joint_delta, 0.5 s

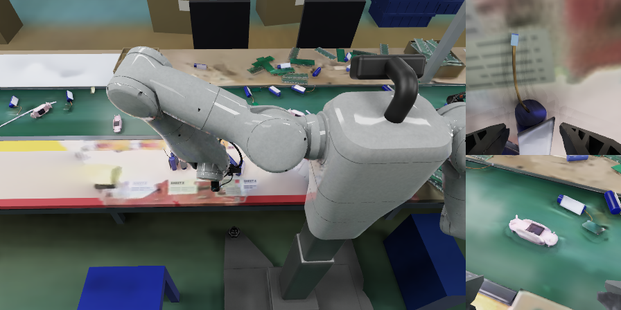R joints -110 -67 139 -113 -2 37 69, 365 -416 148, 77 28 -57, 36 -93 2, 79. L joints 118 26 -44 -135 90 21 -25, 219 321 22, 51 -8 -86, 15 99 -1, 33. Camera -407 294 886, 63 -1 -78, -1 -100 0

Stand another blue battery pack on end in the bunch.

L510474476514506478486467
